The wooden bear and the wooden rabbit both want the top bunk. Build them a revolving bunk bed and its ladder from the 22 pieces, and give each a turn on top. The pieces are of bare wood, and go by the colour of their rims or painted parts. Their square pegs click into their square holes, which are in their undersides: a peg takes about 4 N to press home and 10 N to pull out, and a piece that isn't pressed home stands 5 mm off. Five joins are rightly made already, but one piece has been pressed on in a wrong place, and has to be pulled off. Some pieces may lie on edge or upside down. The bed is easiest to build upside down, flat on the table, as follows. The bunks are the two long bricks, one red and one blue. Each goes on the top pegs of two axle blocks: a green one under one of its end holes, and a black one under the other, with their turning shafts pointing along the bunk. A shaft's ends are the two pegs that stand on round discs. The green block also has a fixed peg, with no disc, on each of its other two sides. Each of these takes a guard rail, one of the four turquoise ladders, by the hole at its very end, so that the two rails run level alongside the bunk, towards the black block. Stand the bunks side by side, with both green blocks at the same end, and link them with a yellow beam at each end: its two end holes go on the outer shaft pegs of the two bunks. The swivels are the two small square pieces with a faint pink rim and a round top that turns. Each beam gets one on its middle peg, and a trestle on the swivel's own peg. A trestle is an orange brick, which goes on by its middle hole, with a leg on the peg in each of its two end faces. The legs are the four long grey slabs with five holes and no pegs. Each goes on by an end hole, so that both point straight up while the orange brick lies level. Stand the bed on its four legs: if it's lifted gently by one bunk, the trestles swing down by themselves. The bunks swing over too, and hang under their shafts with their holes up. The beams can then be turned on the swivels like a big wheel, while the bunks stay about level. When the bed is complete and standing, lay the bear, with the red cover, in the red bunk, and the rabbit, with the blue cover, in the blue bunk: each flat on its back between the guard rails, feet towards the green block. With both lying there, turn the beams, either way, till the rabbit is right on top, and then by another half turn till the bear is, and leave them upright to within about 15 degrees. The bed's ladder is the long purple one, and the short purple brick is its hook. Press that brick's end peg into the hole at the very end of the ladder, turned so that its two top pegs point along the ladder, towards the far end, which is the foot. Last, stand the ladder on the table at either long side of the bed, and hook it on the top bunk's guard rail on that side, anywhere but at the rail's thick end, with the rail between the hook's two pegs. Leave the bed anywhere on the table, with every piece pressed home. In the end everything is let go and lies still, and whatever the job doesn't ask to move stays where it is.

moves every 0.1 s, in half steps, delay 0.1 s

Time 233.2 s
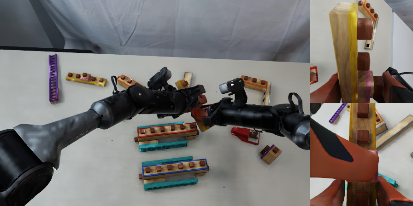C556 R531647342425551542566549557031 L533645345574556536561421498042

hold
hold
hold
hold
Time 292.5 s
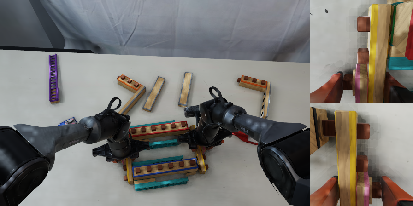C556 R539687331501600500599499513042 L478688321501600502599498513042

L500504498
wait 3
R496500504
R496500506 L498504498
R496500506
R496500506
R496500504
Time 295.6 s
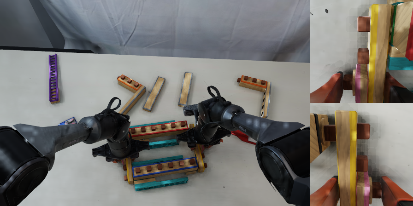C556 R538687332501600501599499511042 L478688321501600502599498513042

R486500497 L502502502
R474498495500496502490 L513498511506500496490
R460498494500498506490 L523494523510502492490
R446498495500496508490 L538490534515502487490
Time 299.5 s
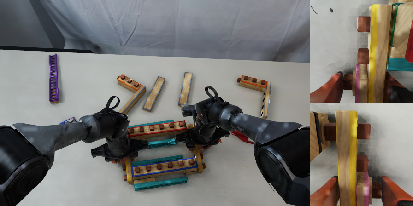C556 R537687332501600501599499512042 L477688321501600500599499516042

R418496496503496516490 L558484547523504481490
R418494496505496516490 L562484549525504479490
R418494496505494516490 L560484549525504479490
R418494496505492516490 L560484549525504481490
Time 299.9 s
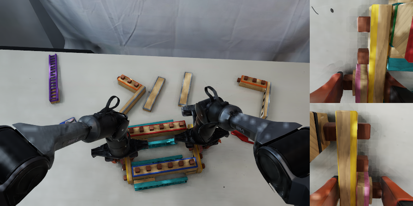C556 R537687332501600501599499511042 L477688321501600500599499516042

R418494496505492516490 L560484549525504481490
R418494496505492516490 L560484549525504479490
R420494496505492516490 L560484549525504479490
R420494496505492516490 L560484549525504481490
R418494496505492516490 L560484549525504481490
R418494496505492516490 L560484549525504479490
R420494496505492516490 L560484549525504479490
R418494496505492516490 L560484549525504481490
R426494495501486514490 L554486546523504483490
R434494493497480512490 L548488542521504483490
R434494493499478512490 L548488542519504483490
R428494493501480512490 L552486544521504483490
R424494492501482512490 L556486545523504481490
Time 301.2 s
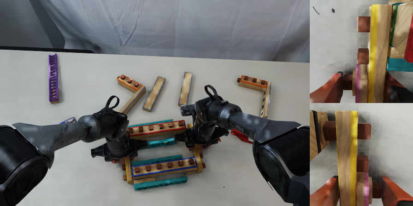C556 R537687332501600499599499514042 L476688321501600500599499517042

R422492492501486516490 L560484547525504481490
R418492494503492518490 L564484549525506479490
R416492492503490516490 L566484551525506479490
R416492492505488512490 L566482551527506479490
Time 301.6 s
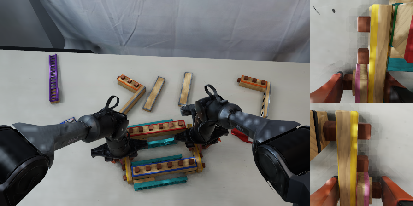C556 R537687332501600499599499514042 L476688321501600500599499517042

R414492492505486516490 L569482553527506479490
R412490492503484522490 L571482553527504477490
R412490492503484520490 L571482553527504477490
R412492494505486516490 L569482553527506479490
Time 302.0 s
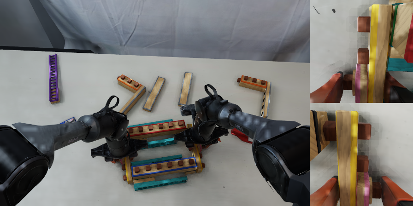C556 R537687332500600498599500514042 L476688321501600500599499517042

R414492492505486514490 L569482553527506477490
R412490492505486514490 L571482553527506477490
R412490492505486516490 L571482553527506479490
R412490492505486516490 L571482553527506477490
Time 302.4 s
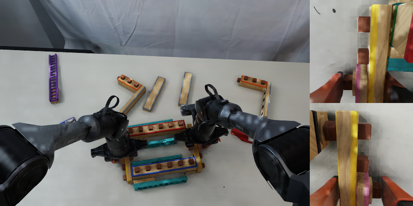C556 R537687332500600498599500513042 L476688321501600500599499517042

R414492492505486516490 L571482553527506477490
R414492492505486516490 L571482553527506479490
R414492492505486516490 L571482553527506479490
R414492492505486516490 L571482553527506477490
R422492492503480512490 L562484549525506479490
R428492491500476510490 L556486545523506483490
R428492491500476510490 L558486545523506483490
R421492490500476510490 L562484547525506481490
R415492490503476512490 L564484549525506479490
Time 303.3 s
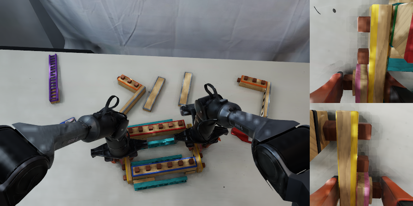C556 R537687333501600497599499515042 L476688321501600500599499517042

R413492490503482514490 L568482551527506479490
R409490490505486518490 L571482553527506477490
R409490490505486518490 L571482553527506477490
R411490490505486518490 L571482553527506477490
R411490490505486516490 L571482553527506477490
R411490490505486516490 L571482553527506477490
R411490490505486518490 L571482553527506477490
R412490492505486518490 L571482553527506477490
R412490492505486516490 L571482553527506477490
R411490490505486516490 L571482553527506477490
R419492490501482514490 L564484549525506481490
R427492489499478514490 L558486545523506481490
R427492489499478514490 L558486543523506481490
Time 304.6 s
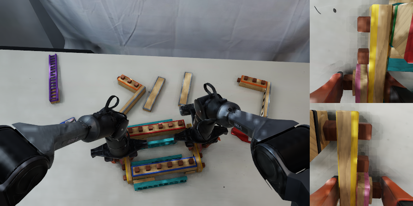C556 R537687333501600497599499516042 L476688321501600500598499517042

R421492488501478514490 L562484547525506481490
R415492488503476512490 L566484549525506479490
R413492488503482516490 L568482551527506479490
R409490490503486518490 L571482553527506477490
R409490490503486518490 L573482553527506477490
R411490490503486518490 L571482553527508477490
R411490490503486518490 L571482553527508477490
R411490490503484518490 L571482553527508477490
R411490490503484518490 L571482553527508479490
R411490490503484518490 L571482553529508479490
R411490490503484518490 L571482553527506477490
R411490490503484518490 L573482553527506477490
R419492488501482514490 L564484549525508481490
R427492487499478512490 L558486545523508481490
R427492487499478512490 L558486545523508481490
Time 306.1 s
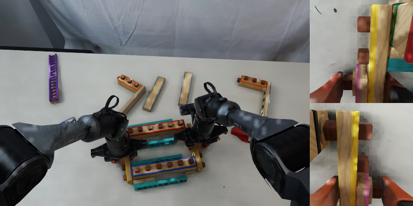C556 R536687333501600496599500517042 L476688321501600500598499518042

R421492488499478512490 L562484547525508481490
R415492486501476512490 L566484549525508479490
R411490488501482516490 L568482551527508479490
R413490488503482516490 L568482551527508479490
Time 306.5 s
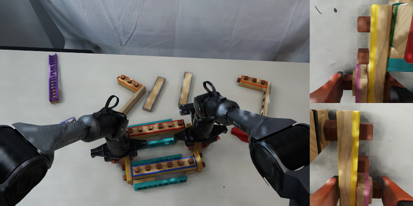C556 R536687333502600494598499518042 L476688321501600500598499518042

R413490488503482516490 L568482551527508479490
R413490488503482516490 L568482551527508479490
R413490488503482516490 L568482551527508479490
R413490488503482516490 L568482551527508479490
R413490488503482516490 L568482551527508479490
R413490488503482516490 L568482551527508479490
R413490488503482516490 L568482551527508479490
R421492488501480514490 L562484547525508481490
R429492487499478512490 L556486543523508483490
R429492487499478512490 L556486543523508483490
R423492486501476512490 L560486545523508481490
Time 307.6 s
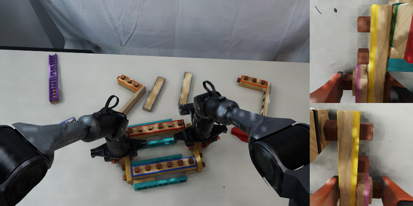C556 R536687333502600494598499518042 L476688321501600500598499518042

R419492486501474512490 L564484547525508481490
R415492488501480516490 L566484549527508479490
R411490488503484518490 L571482553527508479490
R413490488503484518490 L568482551527508479490
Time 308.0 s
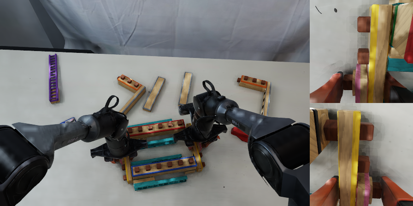C556 R536687333502600493598499519042 L476688321501600500598499518042

R413490488503484518490 L568482551527508479490
R413490488503484518490 L568482551527508479490
R413490488503484518490 L568482551527508479490
R413490488503484518490 L568482551527508479490
R413490488503484518490 L568482551527508479490
R413490488503484518490 L568482551527508479490
R413490488503484518490 L568482551527508479490
R421492488499480516490 L562484547525508481490
R429494487497478514490 L556486543523508483490
R429494485497478514490 L556486543523508483490
R423494486499478514490 L560486545523508481490
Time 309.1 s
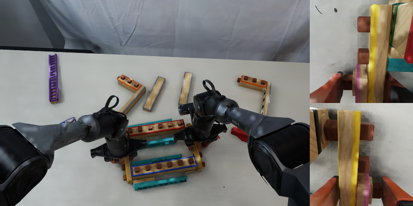C556 R536687333502600492598500519042 L476688321501600500598499518042

R419492486501476514490 L564484547525508481490
R415492486501480516490 L566484551527508479490
R411490488501484518490 L571482553527508479490
R411490486501484518490 L571482553527508479490
R411490486501484518490 L570482551527508479490
R413490486501484518490 L571482553527508479490
R413490486501484518490 L571482553527508479490
R411490488501484518490 L571482553527508479490
R413490488501484518490 L571482553527508479490
R413490486501484518490 L570482551527508479490
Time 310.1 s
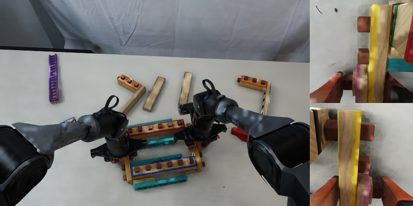C556 R536687333502600492598500519042 L476688321501600500598499518042

R413490486501484518490 L570482551527508479490
R421492486499482516490 L562484547525508481490
R429494485497478512490 L558486543523508483490
R429494485497478512490 L558486543523508483490
R423494484499478512490 L560486545523508481490
R419494482501476512490 L564484549525510481490
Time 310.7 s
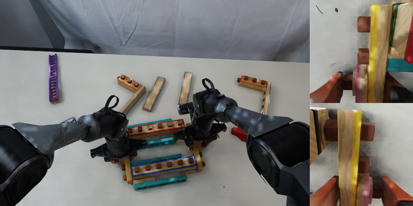C556 R536687333502600491598500520042 L476688321501600500598499519042

R415492484501482516490 L568484551527510479490
R411490486499486518490 L571482553527510479490
R411490484499486518490 L571482553527510479490
R413490484501484518490 L571482553527510479490
R413492484501484518490 L571482553527510479490
R413492484501486518490 L571482553527510479490
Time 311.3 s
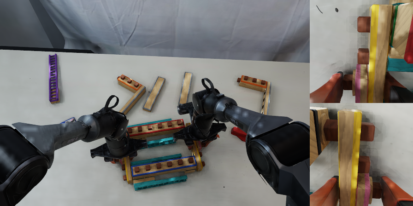C556 R536687333502600490598500520042 L476688321501600500598499519042

R413492484501486518490 L571482553527510479490
R413492484501484518490 L571482553527510479490
R413492486501486518490 L571482553527510479490
R413492484501486518490 L571482553527510479490
R435494489501488514490 L571482553527510479490
R478498497500496504490 L571482553527510479490
R498500500500500500490 L571482553527510479490
R494500498 L571482553527510479490
R490500496 L570482551527510479490
R490500496 L568482551527508479490
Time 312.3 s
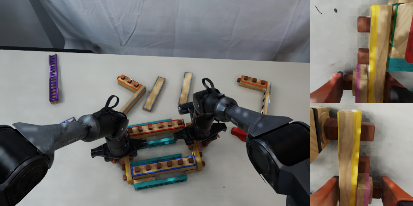C556 R536687333502600491598499520042 L476688321501600500598499518042

R490500496 L568482551527508479490
R490500496 L568482551527508479490
R490500496 L568482551527508479490
R490500496 L568482551527508479490
R490500496 L570482551527508479490
R490500496 L568482551527508479490
R490500496 L552488538519506483490
R490500496 L519496513508502494490
R490500496 L502500502500500498490
R490500496 L504500504
R490500496 L506500504
R490500496 L506498504
R490500496 L506500504
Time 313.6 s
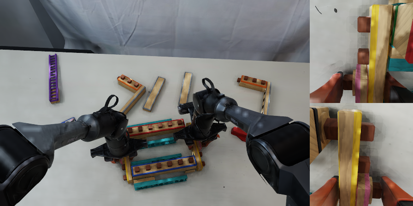C556 R536687333502600491598499520042 L476688321501600499598499518042

R490500496 L506498504
R490500496 L506498504
R490500496 L506500504
R490500496 L506500504
R490500496 L506498504
R490500496 L506498504
R490500496 L506500504
R494498498 L502498502
R498498498 L496496500
R496500498 L498496500
R494500498 L500498502
R496500498
R500500500500500500490
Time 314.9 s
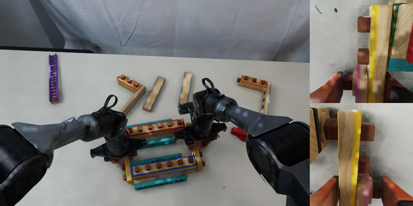C556 R536687333502600491598500520042 L476688321502600499598498519042

hold
hold
hold
hold
R500498500
hold
hold
hold
hold
R500500500
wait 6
R506500502
R512500501 L500498500500500500490
R518500503
R522500505
R528500505
R534498506
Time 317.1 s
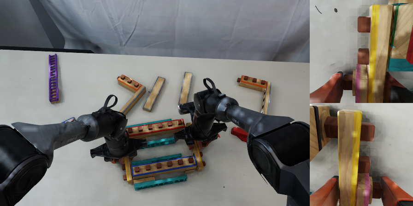C556 R537687334501600491598501521042 L476688321502600499598498519042

R540498506
R544498506
R544498506500506496490
R544498508500508496490
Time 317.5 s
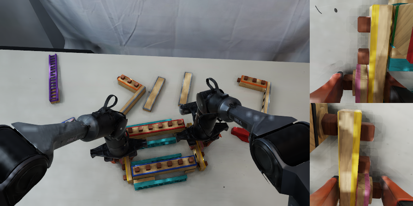C556 R538687333500600491597502524042 L476688321502600499598498519042

R545498510500510494490
R545498510500510494490
R543500510500508494490
R542500508500508494490
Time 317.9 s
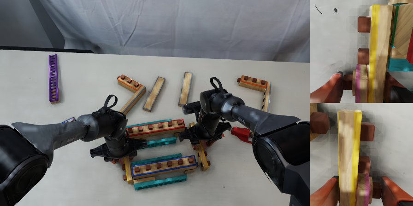C556 R540687334500600491597502523042 L476688321502600499598498519042

R538500508500508496490
R536500506500508496490
R534500506500508494490
R532500507500508494490
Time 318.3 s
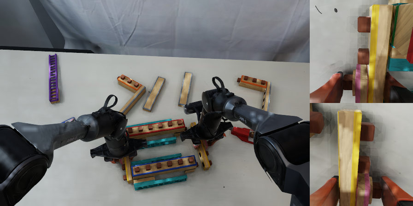C556 R541687334500600491597502524042 L476688321502600499598498519042

R532500507500510494490
R532500507500510494490
R526500505500508496490
R516500503
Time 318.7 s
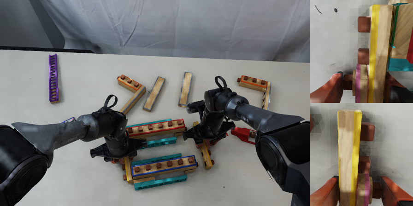C556 R544687335501600491598501522042 L476688321502600499598498519042

R506500500
hold
hold
hold
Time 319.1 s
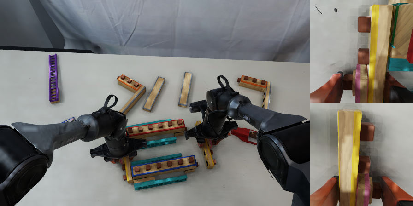C556 R545687335502600491598500520042 L476688321502600499598498519042

R498500500500500500515
R498500500500500500515
R498500500500500500513
hold
hold
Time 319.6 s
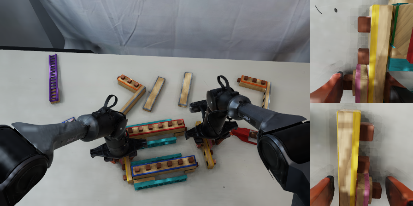C556 R545687335502600491598500520056 L476688321502600499598498519042

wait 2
R498480502
R498460504
R500426498502508500500
R502394492504516502500
R510408459504540504500
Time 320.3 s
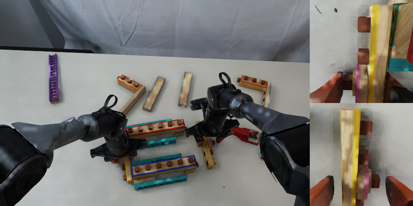C556 R545682334502600491598500518056 L476688321502600499598498519042

R517432429502560506500
R518468413500574506500
R514488415500580506500
R503496446500582508479
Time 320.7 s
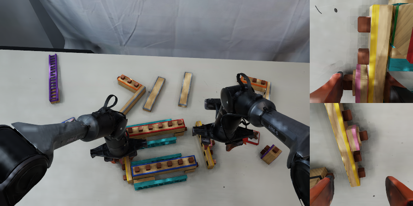C556 R549671321498600491598500482056 L476688321502600499598498519042

R495498470502582508479
R482496505502582508490
R475494527500582508500
R463494560498582508500
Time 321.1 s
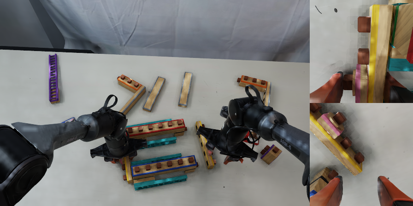C556 R548672317494600493584501445036 L476688321502600499598498519042

R452496584498582510500
R443502605496578510500
R437506615494576510500
R441510601492564508500
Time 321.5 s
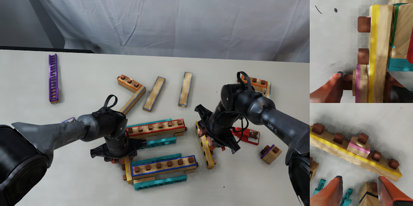C556 R542672332488599498551505414036 L476688321502600499598498519042

R448512579490554508500
R458512554490540506500
R466512540490530506500
R475514521492518504500
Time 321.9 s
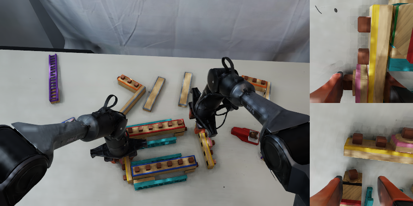C556 R535675346485599499523503403036 L476688321502600499598498519042

R480518509496510504500
R486512501
R488504503
R492500500
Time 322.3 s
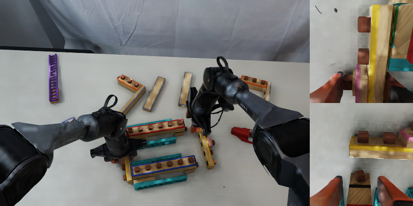C556 R533677347484599498517501402036 L476688321502600499598498519042

R492500500
R492500500
R492500500
R494500500
R496500502
hold
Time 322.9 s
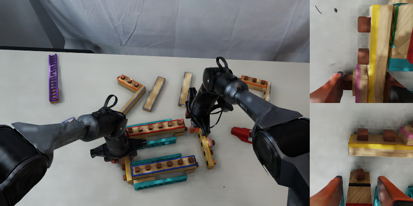C556 R532677347483598497517500401036 L476688321502600499598498519042

hold
hold
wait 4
R496504498508498502493
R494510496516498503493
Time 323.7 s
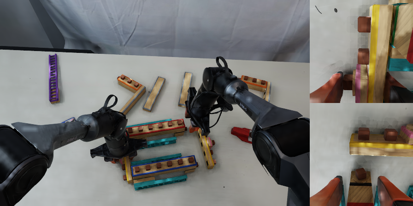C556 R532678348483598498517501401035 L476688321502600499598498519042

R494518494522498505500
R494518494526498505500
R494520498526498505500
R496518500524498503500
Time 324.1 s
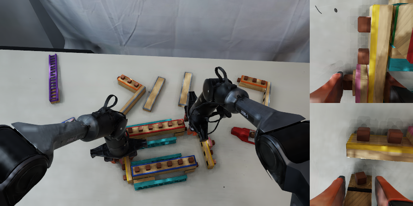C556 R531682347480597510516513402030 L476688321502600499598498519042

R496514500520498503500
R496510500518498503500
R496510500518498503500
R498510500520498503500
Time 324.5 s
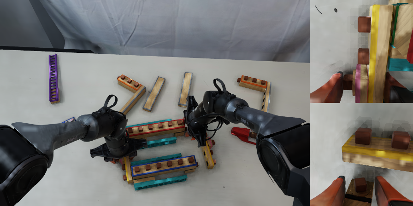C556 R530686347478596520516523404030 L476688321502600499598498519042

R498504500514498501500
R500502502510498500500
R498500502
hold
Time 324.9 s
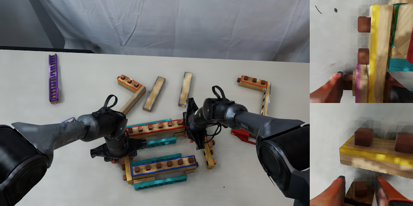C556 R529687348478594525515529406030 L476688321502600499598498519042

R502500496
R502502494500498500470
R502502494500498500470
R504502494500498500485
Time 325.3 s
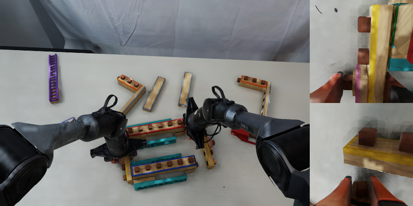C556 R529687348477594526515530406014 L476688321502600499598498519042

R504502494500498498487
R502502492500498498487
R502502494498498498487
R502502494
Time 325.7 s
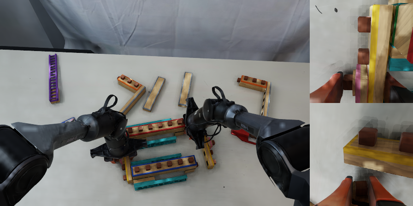C556 R529687348477594527515530406013 L476688321502600499598498519042

R502502494
R502502494
R502502496
R502502496
hold
R502504502490500498490
R502508508480500497490
R502508508472500495490
R500508506470500495490
